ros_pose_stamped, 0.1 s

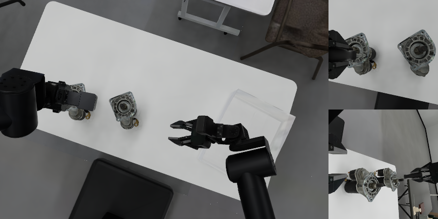R 452 -121 285, -26 82 -50, 96 21 -17, 35. L 427 243 299, 4 5 -100, -98 -19 -5, 23. Camera 430 -98 1156, 9 4 -99, 36 -93 0
right_pose: {position: {x: 0.4517, y: -0.1212, z: 0.2853}, orientation: {x: -0.577, y: -0.647, z: -0.253, w: 0.430}}
right_gripper: {position: 0.0345}
left_pose: {position: {x: 0.4274, y: 0.2432, z: 0.2991}, orientation: {x: -0.770, y: 0.637, z: 0.001, w: 0.033}}
left_gripper: {position: 0.0230}

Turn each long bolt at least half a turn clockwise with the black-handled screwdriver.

right_pose: {position: {x: 0.4516, y: -0.1210, z: 0.2851}, orientation: {x: -0.577, y: -0.647, z: -0.252, w: 0.430}}
right_gripper: {position: 0.0350}
left_pose: {position: {x: 0.4277, y: 0.2411, z: 0.2974}, orientation: {x: -0.820, y: 0.571, z: 0.005, w: 0.030}}
left_gripper: {position: 0.0000}
